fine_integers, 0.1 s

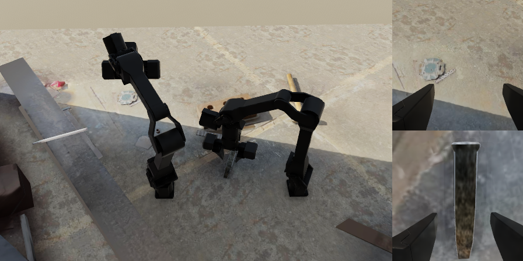R 113 -2 37, -1 -4 -100, -32 -95 4, 46. L 301 324 297, 75 -1 -66, -1 -100 1, 58. Camera -685 114 1097, 66 0 -75, -1 -100 -1
11347,-207,3730,30595,-5054,-16,4553,30064,32407,29662,28514,-123,12964,5837

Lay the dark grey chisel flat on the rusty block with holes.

11116,28,1375,30600,-4976,-58,4273,30064,32407,29660,28514,-122,12963,6022
